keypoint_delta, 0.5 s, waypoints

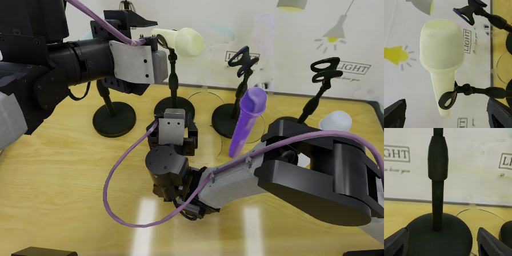R -22 485 358, 5 2 100, 100 -5 -5, 63. L -59 280 355, 69 31 66, 7 87 -48, 74. Camera 561, 3 83 56, 100 -4 0

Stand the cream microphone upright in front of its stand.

R496494502497491498488499503 L500500500500504498500496502
